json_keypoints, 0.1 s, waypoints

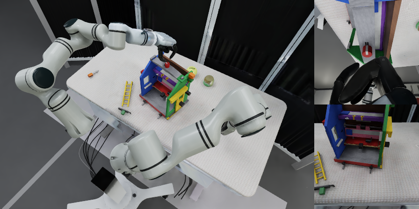R 416 -277 172, 50 86 -14, 22 -28 -93, 30, tips -17 96 111, -32 122 134, -29 87 77, -41 86 60, -60 81 54. L 458 11 315, -17 -48 -86, 96 -27 -5, 29, tips 17 94 112, 42 117 138, 36 84 80, 48 85 63, 64 81 53. Camera -136 -338 976, 46 31 -83, 57 -82 0
{"right": {"points": [356.4, -380.1, 188.3, 410.5, -270.3, 194.8, 421.5, -284.3, 148.3], "thumb": [-16.6, 95.8, 111.1], "index": [-32.5, 121.5, 134.2], "middle": [-28.6, 86.8, 77.4], "ring": [-40.9, 86.2, 60.0], "little": [-59.8, 80.8, 54.2]}, "left": {"points": [478.2, 68.0, 418.5, 481.2, 4.4, 313.8, 434.0, 17.4, 316.1], "thumb": [16.9, 93.7, 112.3], "index": [41.6, 117.4, 138.2], "middle": [35.6, 84.5, 80.5], "ring": [48.5, 85.2, 63.2], "little": [64.0, 80.8, 53.0]}}

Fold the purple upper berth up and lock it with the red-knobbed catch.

{"right": {"points": [378.4, -366.7, 194.7, 416.7, -250.1, 207.2, 436.9, -265.3, 155.9], "index": [-32.5, 121.2, 134.1], "middle": [-28.6, 86.8, 77.3]}, "left": {"points": [476.5, 71.3, 439.0, 486.8, 9.9, 332.8, 433.8, 25.3, 333.1], "thumb": [16.6, 94.1, 111.7], "index": [41.5, 116.6, 137.9], "little": [64.1, 80.8, 53.1]}}
